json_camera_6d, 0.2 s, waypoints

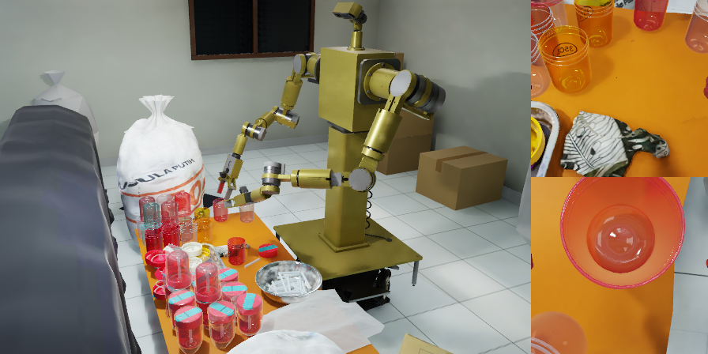R -207 93 2275, -33 93 15, -48 -30 83, 81. L -118 107 1901, -39 18 90, 89 -15 42, 82. Camera 997, 0 -94 -34
{"right": {"position": [-0.207, 0.093, 2.275], "rotation": [-0.815, -0.200, -0.544, -0.477, -0.302, 0.826], "gripper": 0.081}, "left": {"position": [-0.118, 0.107, 1.901], "rotation": [-0.216, -0.971, 0.102, 0.895, -0.155, 0.418], "gripper": 0.082}}

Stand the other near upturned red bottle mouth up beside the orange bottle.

{"right": {"position": [-0.218, 0.092, 2.265], "rotation": [-0.805, -0.226, -0.548, -0.477, -0.303, 0.825], "gripper": 0.083}, "left": {"position": [-0.118, 0.107, 1.901], "rotation": [-0.215, -0.971, 0.102, 0.895, -0.154, 0.419], "gripper": 0.083}}
